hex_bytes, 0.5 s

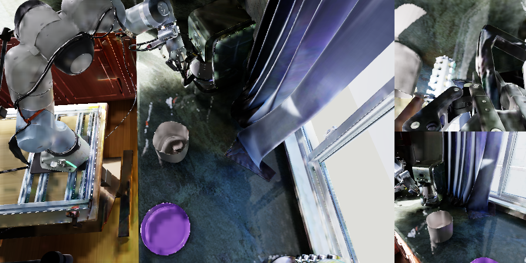R -49 892 727, 33 73 -60, 76 17 63, 21. Camera 1023, 0 89 45, 100 0 0

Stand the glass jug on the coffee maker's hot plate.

7AA8A08277F97FD7FBFFF
